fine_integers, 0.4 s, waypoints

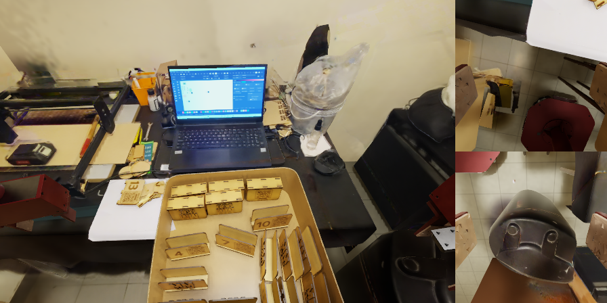R 474 -340 240, -1 0 -100, 100 0 -1, 74. L 572 370 180, 20 5 -98, 25 -97 0, 74. Base. Head 0 46. Camera 359 1 603, 69 -1 -72, -1 -100 0
47410,-34001,23962,-22220,-22149,116,7400,57244,37020,18044,-30741,-3954,-3198,7400,0,0,0,-1,8026

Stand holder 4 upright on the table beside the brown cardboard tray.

47415,-33998,23960,-22244,-22120,140,7397,57248,37005,18044,-30750,-3946,-3205,7400,2036,68,-7,0,8017
